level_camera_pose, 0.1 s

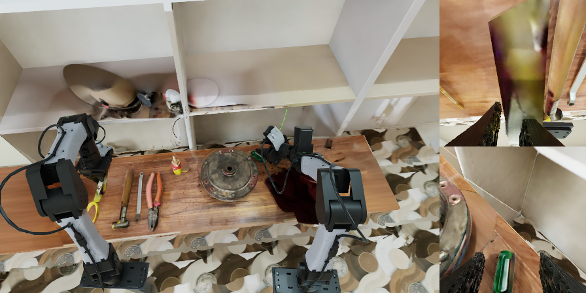R 159 873 581, -66 50 56, 60 -8 79, 52. L -426 862 431, -1 96 -26, 100 0 -3, 19. Camera 963, 0 83 55, 100 1 0
R540718395434550556560492579052 L394716358499596474600500497019

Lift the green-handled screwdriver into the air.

R541721395433551554560495580054 L394716358499596473600500496000
